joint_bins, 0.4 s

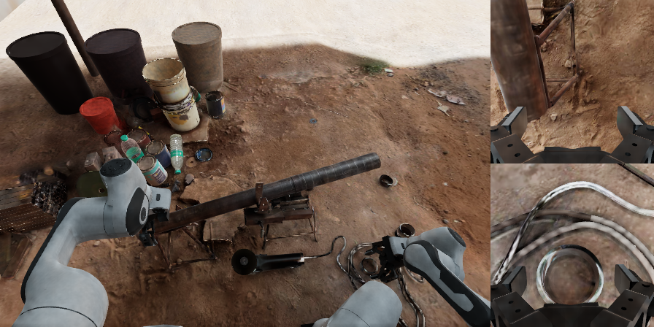R joints 36 -67 -109 -146 -55 117 -144, 231 -498 26, 7 52 -85, 98 -18 -3, 85. L joints 0 -40 0 -153 1 113 45, 335 274 306, 0 2 -100, -100 0 0, 85. Camera -70 -4 1098, 63 -4 -77, -10 -100 -3

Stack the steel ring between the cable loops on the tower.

127 127 128 127 127 128 127 134 128 128 128 128 128 128 128 255
